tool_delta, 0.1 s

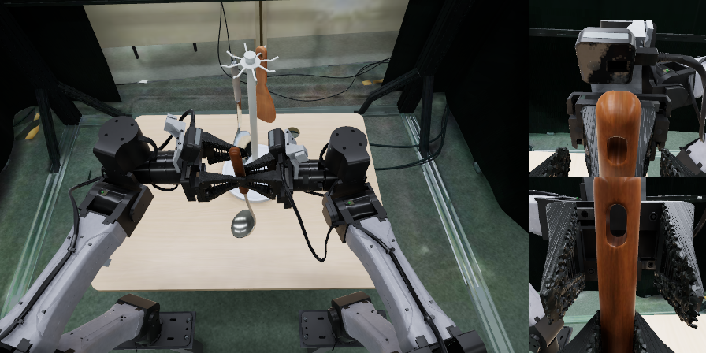R -45 492 306, -100 1 -1, -1 2 100, 18. L -45 464 308, 100 0 2, 2 -2 -100, 56. Camera 861, 0 85 53, 100 1 0

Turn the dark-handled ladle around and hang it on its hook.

R500500500500500500482 L501500500499500501460
